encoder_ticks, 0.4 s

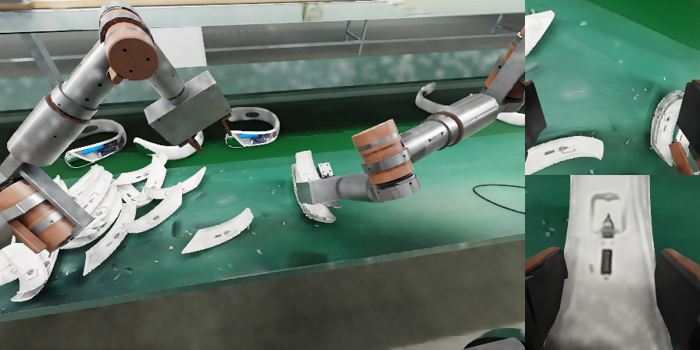R joints 4 64 0 -124 50 100 105, 550 -223 83, 70 5 -71, 5 -100 -2, 46. L joints -158 -98 137 -84 -40 105 -91, 652 14 192, 30 -32 -90, 19 -90 39, 71. Torso joints 333. Base. Head -10 43. Camera 149 -15 532, 72 -13 -68, -18 -98 0
2090,2781,2046,632,2615,3187,3247,46,245,931,3608,1097,1588,3243,1013,71,333,0,0,2048,1931,2537

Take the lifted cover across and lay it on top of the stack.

2092,2798,1995,640,2593,3158,3281,44,245,931,3608,1097,1588,3243,1013,72,333,0,0,2048,1932,2536
